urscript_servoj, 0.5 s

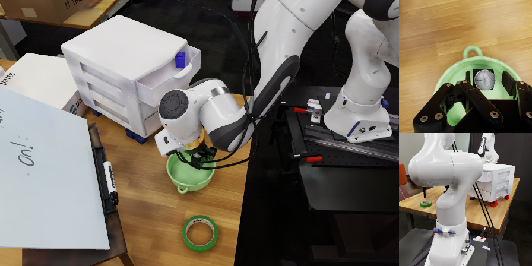R joints 37 35 -16 -112 -5 131 -41, 523 149 61, -16 -32 -93, -91 42 1, 55. Camera 516 707 789, 1 -67 -74, -100 -1 0
servoj([0.6389, 0.6101, -0.2819, -1.9545, -0.0957, 2.2801, -0.7213])
rq_move(95)

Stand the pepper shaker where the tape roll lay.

servoj([0.6274, 0.6407, -0.2735, -1.9342, -0.0799, 2.3063, -0.7227])
rq_move(105)
